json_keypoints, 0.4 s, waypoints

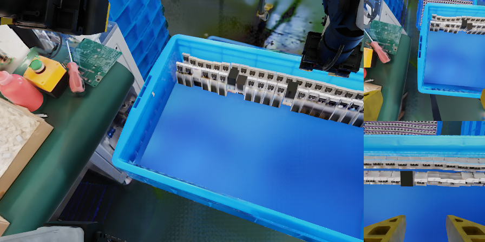R 486 -99 210, 25 0 -97, -6 -100 -1, 37. L 280 281 501, 47 1 -88, 2 -100 0, 94. Camera 56 14 745, 40 25 -88, 28 -95 -14
{"right": {"points": [455.8, -98.4, 325.9, 487.7, -69.9, 210.2, 484.3, -127.2, 209.4]}, "left": {"points": [223.3, 279.2, 606.5, 281.6, 223.6, 500.8, 278.7, 337.9, 501.0]}}

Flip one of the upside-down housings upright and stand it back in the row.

{"right": {"points": [500.2, -63.2, 253.9, 524.4, -36.8, 135.8, 519.7, -93.7, 135.9]}}
